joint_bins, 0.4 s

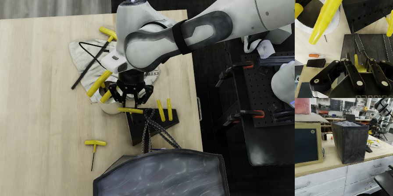R joints 12 19 -17 -111 53 121 -117, 629 78 204, 13 59 -79, -98 21 -1, 32. Camera 600 324 1131, -3 -28 -96, -99 11 0

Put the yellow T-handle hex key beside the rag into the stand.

117 115 120 135 113 104 132 94
